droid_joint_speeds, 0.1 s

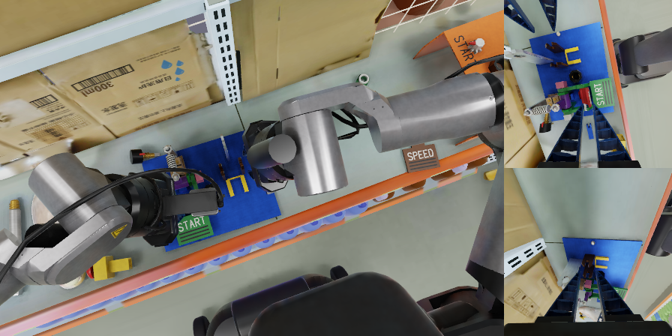R joints -102 -61 81 -120 -89 67 87, 352 -33 93, 20 23 -95, -98 4 -20, 28. L joints -106 77 -89 -120 -66 -62 -50, 309 120 96, -1 -28 -96, -98 19 -4, 16. Camera 205 11 846, 18 -6 -98, -33 -94 0

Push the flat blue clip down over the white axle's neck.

[0.00, 0.00, 0.00, 0.00, 0.00, 0.00, 0.00, 0.73, 0.17, 0.10, 0.21, 0.07, 0.08, -0.15, 0.92, 0.84]
